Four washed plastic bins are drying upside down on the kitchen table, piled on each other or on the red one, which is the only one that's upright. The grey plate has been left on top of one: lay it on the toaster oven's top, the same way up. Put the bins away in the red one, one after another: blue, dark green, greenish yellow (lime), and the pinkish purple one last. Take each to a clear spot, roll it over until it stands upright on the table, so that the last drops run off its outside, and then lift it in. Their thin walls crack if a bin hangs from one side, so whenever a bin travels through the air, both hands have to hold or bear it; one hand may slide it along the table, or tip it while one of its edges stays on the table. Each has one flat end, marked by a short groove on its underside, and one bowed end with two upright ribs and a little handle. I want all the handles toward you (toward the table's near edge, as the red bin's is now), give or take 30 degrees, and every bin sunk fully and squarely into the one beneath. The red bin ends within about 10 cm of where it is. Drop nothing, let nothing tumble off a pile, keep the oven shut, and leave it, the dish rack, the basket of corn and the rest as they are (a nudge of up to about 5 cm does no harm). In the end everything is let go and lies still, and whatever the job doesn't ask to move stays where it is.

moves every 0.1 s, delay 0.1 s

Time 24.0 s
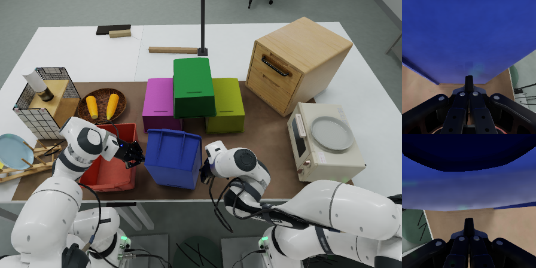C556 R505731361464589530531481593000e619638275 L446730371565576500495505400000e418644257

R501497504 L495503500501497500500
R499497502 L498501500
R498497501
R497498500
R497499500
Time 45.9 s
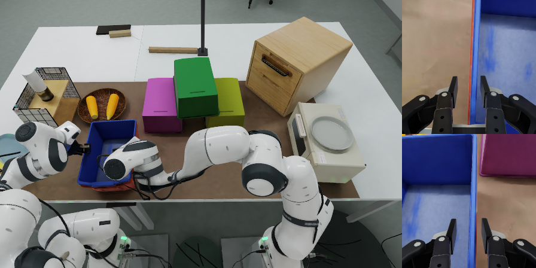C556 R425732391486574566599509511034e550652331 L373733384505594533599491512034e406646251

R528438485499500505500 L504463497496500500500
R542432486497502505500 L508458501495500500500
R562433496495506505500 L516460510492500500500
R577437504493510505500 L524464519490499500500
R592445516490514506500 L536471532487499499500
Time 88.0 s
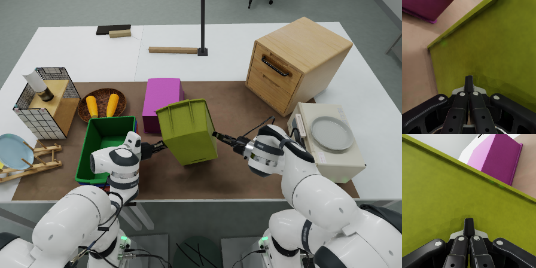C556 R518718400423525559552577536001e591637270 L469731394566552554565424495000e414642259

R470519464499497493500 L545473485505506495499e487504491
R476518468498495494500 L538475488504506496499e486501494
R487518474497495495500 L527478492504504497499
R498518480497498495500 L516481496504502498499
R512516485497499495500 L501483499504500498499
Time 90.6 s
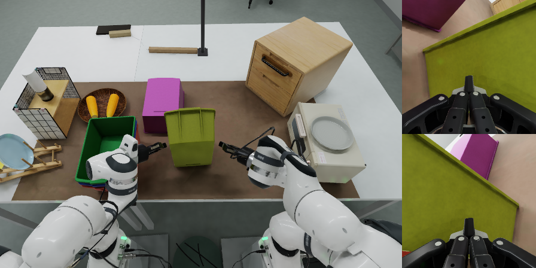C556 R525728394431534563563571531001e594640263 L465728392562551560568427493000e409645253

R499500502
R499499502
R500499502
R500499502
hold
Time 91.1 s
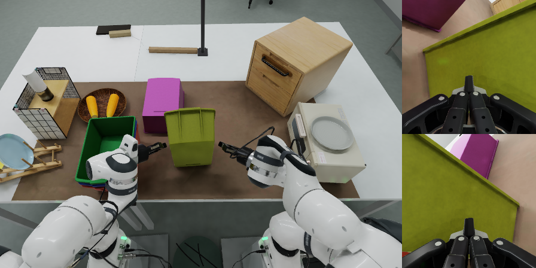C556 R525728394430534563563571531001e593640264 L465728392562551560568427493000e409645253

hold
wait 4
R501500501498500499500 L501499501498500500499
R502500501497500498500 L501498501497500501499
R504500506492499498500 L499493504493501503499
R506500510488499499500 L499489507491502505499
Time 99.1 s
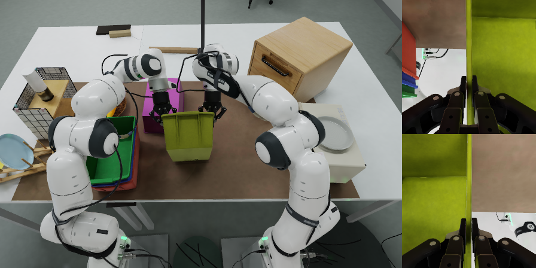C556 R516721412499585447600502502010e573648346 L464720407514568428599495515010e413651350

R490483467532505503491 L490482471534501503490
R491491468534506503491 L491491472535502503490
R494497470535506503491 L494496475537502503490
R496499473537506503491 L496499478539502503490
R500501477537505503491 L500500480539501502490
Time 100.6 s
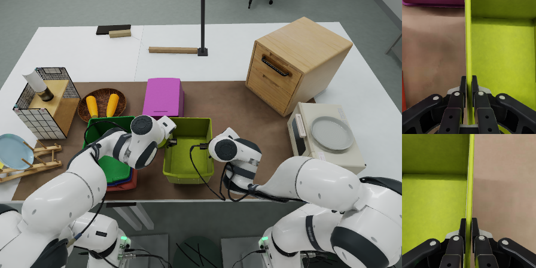C556 R517735394490583555600508506010e598632284 L465735393508593535600492500010e408635271

R508506511507500501491 L508509500506493500490
R505503512504501501491 L506505502503493500490
R505504512 L506504502501493500490
R505504511 L505502501500494500490
R505505510 L505501502499495501490
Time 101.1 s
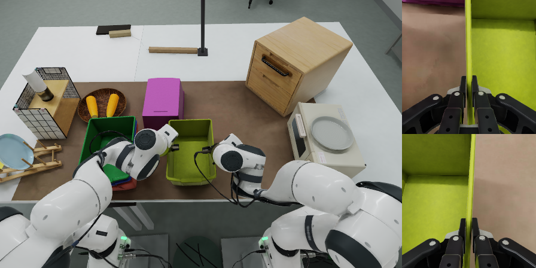C556 R519738394487579560599509510010e596633282 L467739391507591542600491503010e410636269

R505505509499503499520 L505500502499495501519
R505505509499503499520 L505500502499495501519
R505505509499503499520 L505500502499496501519
R502500511500503500511 L508499501499496500510
R495492513501503501500 L511498500499497499500
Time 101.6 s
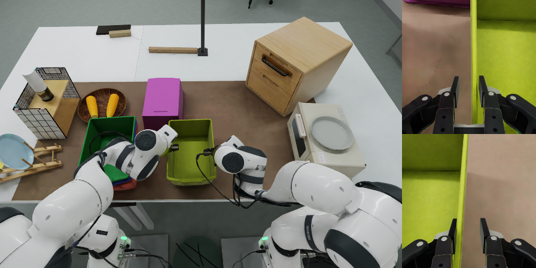C556 R521741393488580559599508509030e595633282 L465740392505590542600492504029e411636269

R493491512 L511497500498497499500
R492491510 L509497500
R493494506 L505499500
R496497503 L503500500
hold
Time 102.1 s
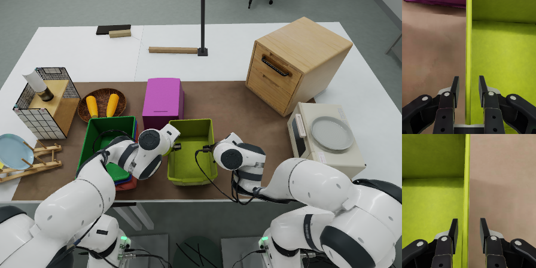C556 R520739396488579560599509508030e594633283 L468739392505591542599491507029e412636269

hold
hold
hold
hold
hold
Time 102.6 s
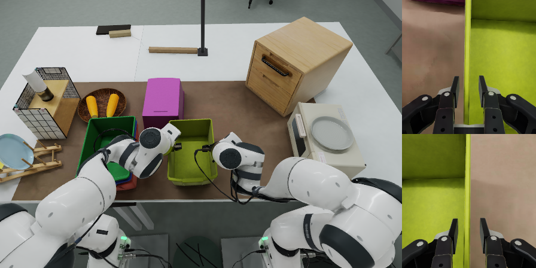C556 R520739397489579560599509507030e593632284 L468740392505591541599491508029e412636270

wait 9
R500499499500500500470 L499499500501501500470
R501500499500500500470 L499499500501501500470
R501500499500500500471 L499500500501500500473
R501501499500500500487 L499500499500500500487
R499500499500499501491 L500500499500501500490
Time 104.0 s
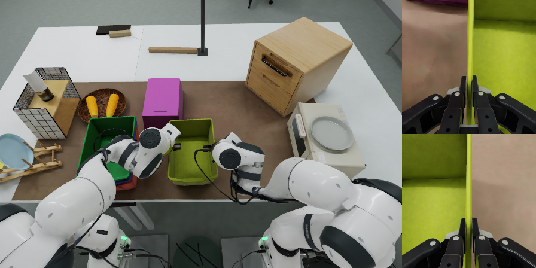C556 R520739397490579560599508507010e594632283 L468739392505591541599492508010e412636270

R499500499500499501490 L500500499500500500490
R499500499500499501490 L500500499500500500490
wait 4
R498494499 L498494500500501500490
R496488499500500500490 L496488500
R492476499500501500490 L492476501501502499490
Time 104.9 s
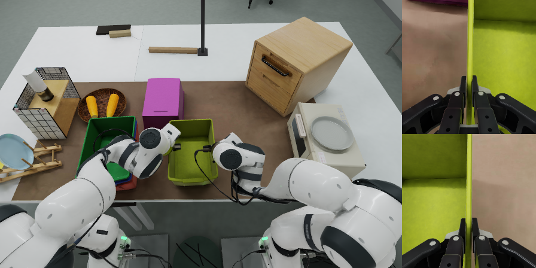C556 R519739396488579560599509507010e595633282 L467739391504591541599492507010e411637268

R488464499 L489465502
R484451500501502499490 L484453503
R480443501501503499490 L481445504500502499490
R476438502 L476440504
R473436503 L474438504
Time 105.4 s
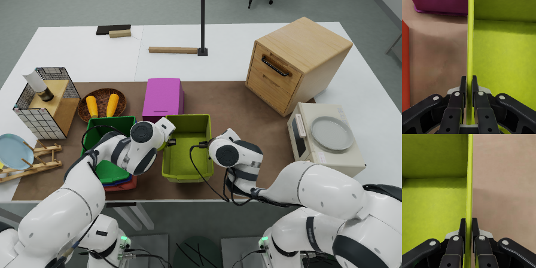C556 R514727395488578561599510506010e599633280 L462726392504591542600493505010e407639262

R470435504 L470438504e484511480
R466436505498501498490 L467438504e486509484
R461438506497500498490 L461439505
R455441506497500498490 L456441505
R448446507496500497490 L448444505
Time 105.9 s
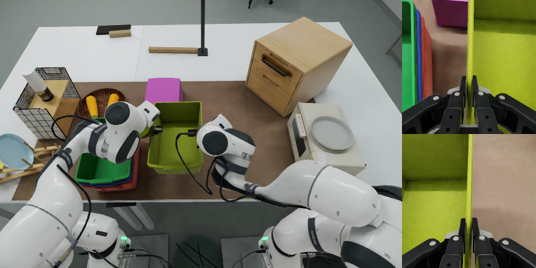C556 R503703395488576563599511506010e601634280 L451704392506591542599491504010e402644253

R442450507496500497490 L442447505
R436455507495500498490 L435452504499499501490
R431460506495500498490 L431456504
R428467505495500498490 L427462504
R425472505496501498490 L424467504500498502490
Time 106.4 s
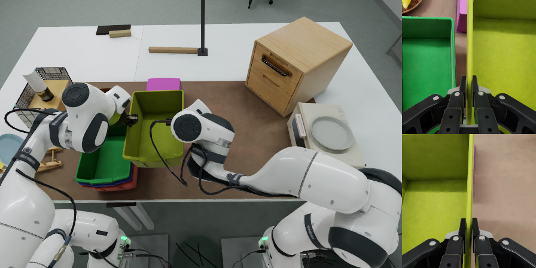C556 R481683393488577563599510507010e592632292 L429685390508591541599489505010e398648247

R423480505496500498490 L423475502501498502490
R422486503496500498490 L421481500500497502490
R423494501496500498490 L422489498500497502490
R424500499495501499490 L422494497500498502490
R426506497495501499490 L425500495
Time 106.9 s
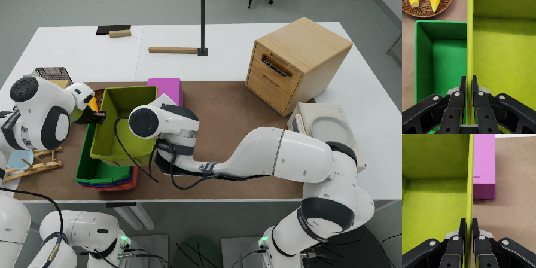C556 R457678391487576563599509509010e578633308 L406679387507591541599489506010e398652244

R428511495495501499490 L427505495
R435515495495502499490 L433509495
R441518494495502499490 L439512495
R454516496495502498490 L452511497
R465514498495502498490 L463508499
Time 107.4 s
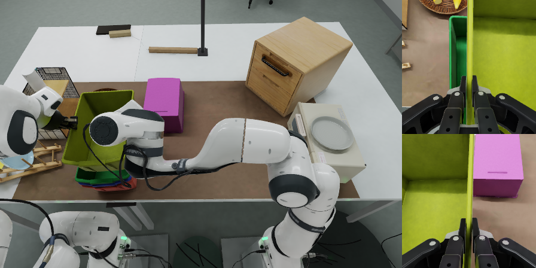C556 R434681387486576563599509510010e561641322 L383682382507591540599489507010e397654241

R479509501495503499490 L477504502
R488506503496503499490 L486500505
R494504505496503499490 L492499506
R496503505497502499490 L495498507
R497503506497502499490 L495498507
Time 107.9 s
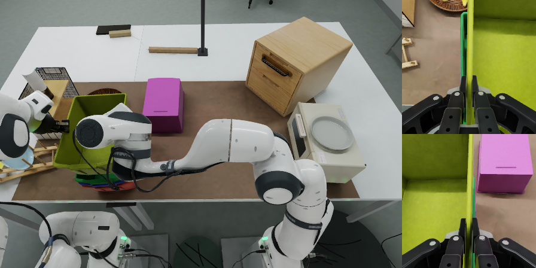C556 R428683385488578562599509509010e553646325 L376684380507591540599490507010e398655240

R497504506497502500490 L495498507
R497504506 L496498507
R498503505 L497499506
R499503504 L498499504
R500501502 L499499502
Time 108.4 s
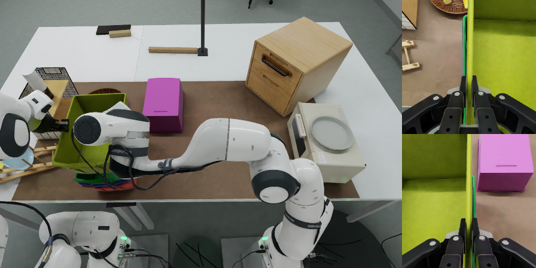C556 R427684386489579561599509507010e552648326 L375684382505591541599491507010e398654241

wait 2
R502499499 L500498500
R502499499 L501498500
R502499499 L501498500
R502499499 L501498500
R502499499 L501498500
R502499499
R502500499
R502500499
R501505500501498499490 L500504499
R500510501 L499509497500498500490
R500521502 L499521498
R500532503 L499532500
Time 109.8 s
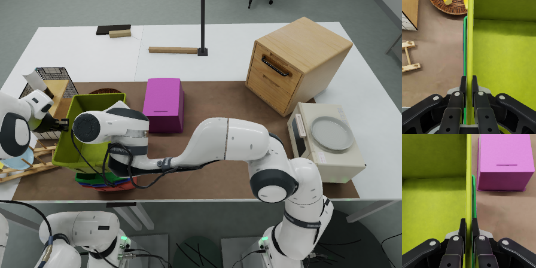C556 R427684387489579560599509507010e551648327 L375684382505591541599491507010e398654241

R500546505 L499545502
R501556505 L499555504
R500561505 L499560504
R500562504 L499561503
R500555503 L499554502
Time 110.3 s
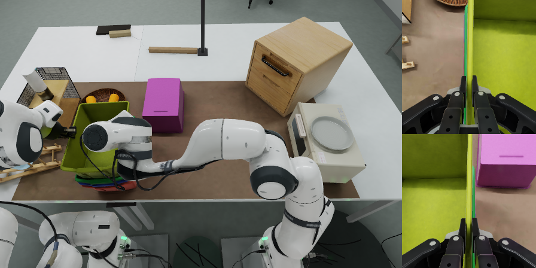C556 R427700389489580560599507509010e552649329 L375700383505592539599491508010e399654241

R500549503 L499547502
R500538502 L499536502
R499531502 L498529502
R499524502 L498522501
R498520502 L497517501
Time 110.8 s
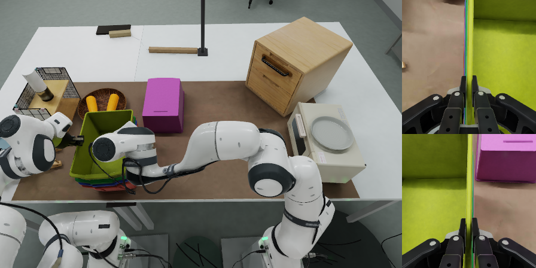C556 R427714390490579560599506509010e552650331 L375715384505591540599490509010e400654241

R498516501 L497514501
R498514501 L497512501
R498512501 L497510501
R498511501 L497509501
R498510501500500503525 L497508501501500501524
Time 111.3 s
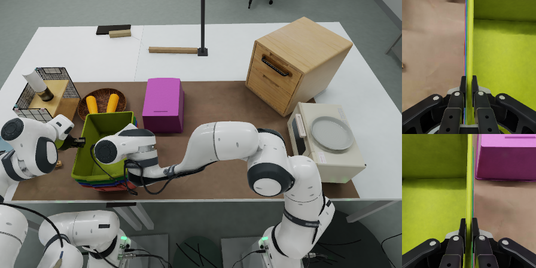C556 R427717390489579560599506509010e551650331 L375718384505591540599490509010e400654241

R498509501500500503525 L497508501501500501524
R498508501500500502524 L498507501501500501524
R500503501500500501514 L499508499500500501514
L499509498
L500509497
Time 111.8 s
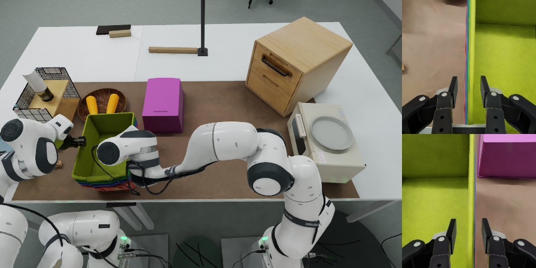C556 R426720390488579560599508510034e552650331 L374718385505591542599491509034e400654241

L501507498
L501504499
hold
hold
hold
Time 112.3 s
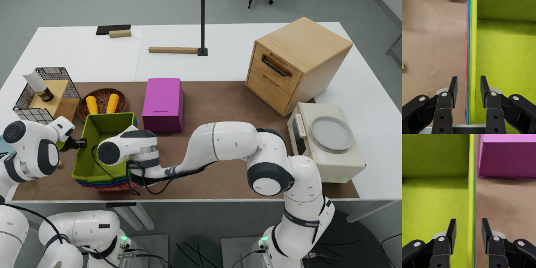C556 R426720390488579560599509509034e552650332 L374720385504591541599491509034e400654241

hold
hold
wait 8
R501497499 L501494498
R500493497 L500489497
R502484494500500501500 L499479495
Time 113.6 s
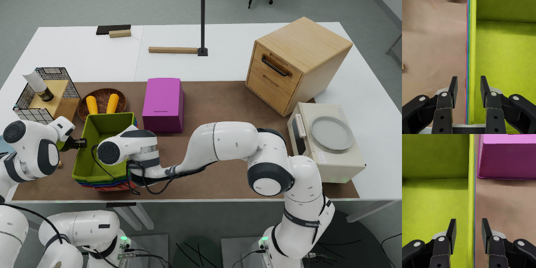C556 R426719390487579560599509509034e552649331 L374719385504591542599491509034e399654241

R504476491500500502500 L499471493
R512468488500500503500 L502464496497500501500
R520464485499501505500 L504460500495500502500
R535462486498502507500 L509462513492500503500
R546461489497504509500 L513466524489500504500
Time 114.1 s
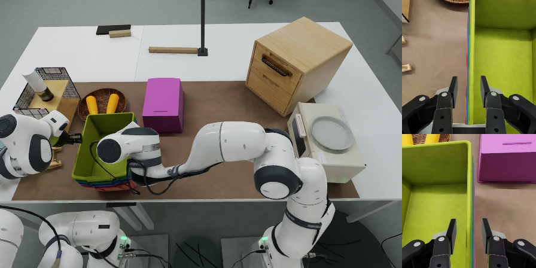C556 R429709388485578561599513508034e557645327 L374708385503590543599492509034e399655241

R560464494495507512500 L517475541485500505500
R569467497494509514500 L520483554482500505500
R576473503490512518491 L523492568479501504491
R579478508487514521491 L526499577478501503491
R578486518481518525484 L529507584478502500484
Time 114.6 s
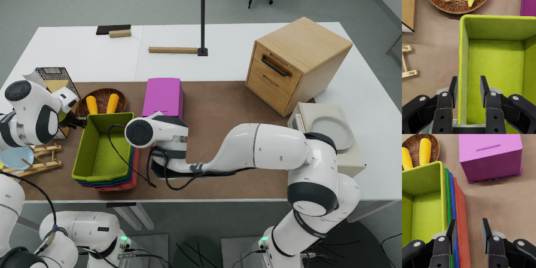C556 R452696389476581553594533492026e577634312 L380698400496595530600501510025e397641262

R574493525477521528492 L531513588478503498493
R564503535470524531486 L532520589479504495486
R554512541465526533492 L533525589481505492493
R541522551460527534487 L534531587482507489486
R530529558457527534493 L535536584483510486493
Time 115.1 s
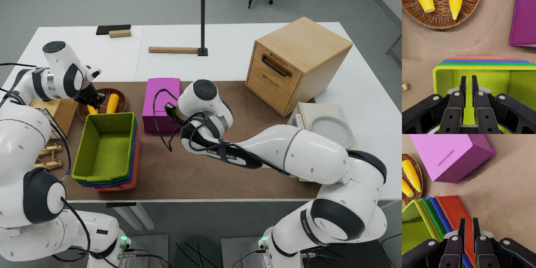C556 R477696402460586531570551450011e589631302 L390703427500599512600499508010e399631298

R518538566456525533490 L534542579485513482490
R509546572456523532495 L534547576486515479500
R499551581458519530495 L532552569488516476500
R492554588460515528500 L530554565490517473500
R485558593465511524500 L529556559493517469500
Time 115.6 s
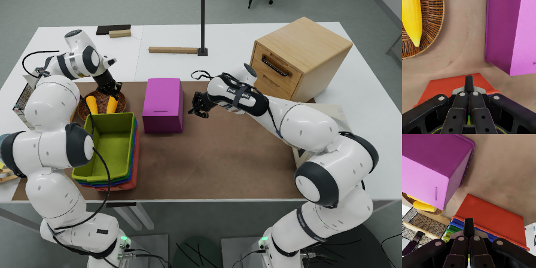C556 R491711426432573505525529408001e587634320 L403718452521598496598479498000e402640336

R481561597470508522500 L529557554495517465500
R477564597477504517500 L528555548498516461500
R476565595483502513500 L526552543500515458500
R475561588489500508500 L523546537503513458500
R474556580493499505500 L520539532505512459500
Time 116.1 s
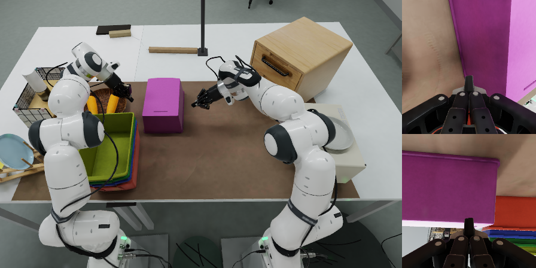C556 R492735457419558493510502401001e579652354 L413739468555582485581443486000e395661362

R475542563496498503500 L515527525506509465500
R478533548498498502500 L510516519506507471500
R483520530498497501500 L505504514506505479500
R487510517498497501500 L502495509505504485500
R489504509498498500500 L501491506505503489500
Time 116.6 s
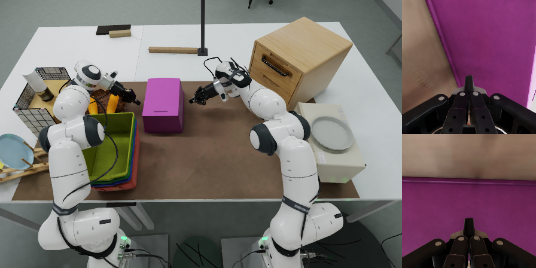C556 R488749476417556492509499400001e575675372 L418752475576562482559422479000e386682372

R491502504 L500490504504503491500
R492503501498498500500 L500491502504502492500
R492504500497498500500 L499493501503502492500
R493504501 L498497501502501493500
R495502502 L498499501501501495500
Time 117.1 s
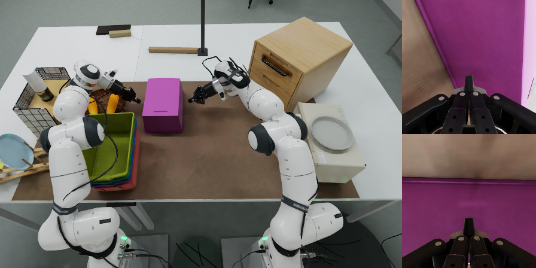C556 R486750477418556490510498401001e574679373 L418749476578560482555420476000e385684373

R497499503 L499500501501501497500
R499496502
R501496501 L503499501
R501497500 L502499500
hold
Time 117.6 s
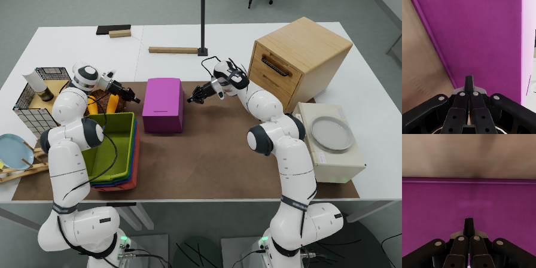C556 R485750478417555489511497401001e574682374 L418749476581556482551418474000e383687374

R500500498
R500500498
R500501498
R501501498
R501501498
R501501498
R501501498 L499501499
R501501498
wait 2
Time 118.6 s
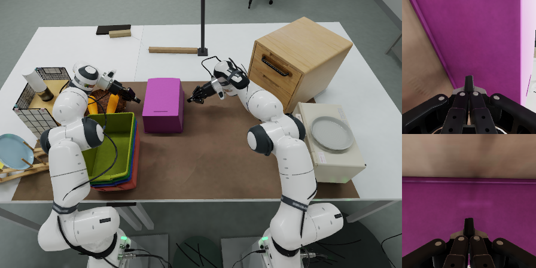C556 R485750478417555489511497401001e574682374 L418749476581557482552418474000e383687374

hold
hold
R500498500
R500498500
hold
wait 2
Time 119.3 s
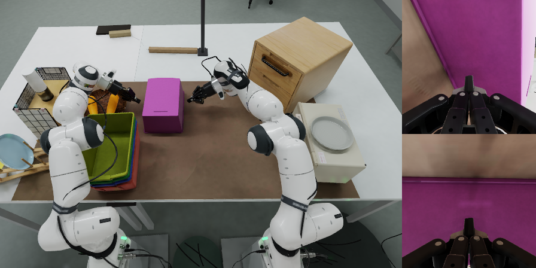C556 R485750478417555489511497401001e574681374 L418749476580557482552418475000e383687374

hold
hold
hold
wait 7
R492500500 L507500500
R485500500 L515500500
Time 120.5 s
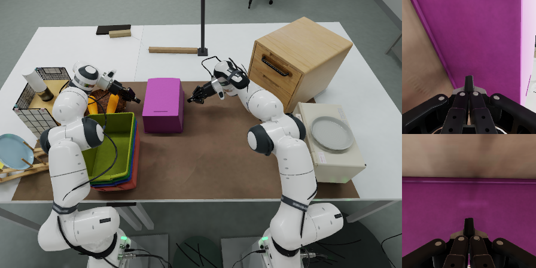C556 R485750478417555489511497401001e574681374 L418749476580557482552418475000e384686374

R480500500 L519500501
R478501501 L521500502
R482501503 L517500503
R485501505 L513500503
R488501506 L511499504
